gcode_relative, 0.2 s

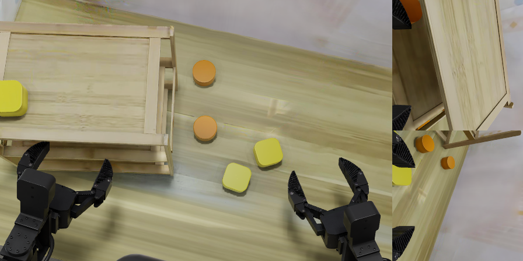R 313 -208 168, 79 36 -49, 42 -91 1, 87. L 274 234 211, 81 -11 -57, -15 -99 -2, 105. Camera 158 -1 1207, 18 3 -98, 15 -99 0

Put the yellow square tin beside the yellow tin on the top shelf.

T1 G91 G1 X13.2 Y5.7 Z-15.2 A0.5 B-0.8 C4.3 S88.0
